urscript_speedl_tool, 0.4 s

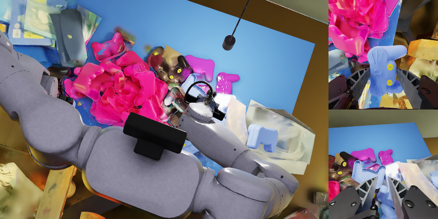R 156 1569 277, 29 87 41, 87 -5 -50, 23. L -366 1559 260, 0 100 -2, -16 -2 -99, 57. Camera 1699, 0 99 15, 100 0 0

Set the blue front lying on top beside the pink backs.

speedl(in_tool([-0.008, 0.002, 0.026, -0.22, -0.10, 0.24]), a=5) # right
rq_move(186) # right
speedl(in_tool([-0.001, 0.000, 0.054, -0.01, -0.02, 0.01]), a=5) # left
rq_move(205) # left
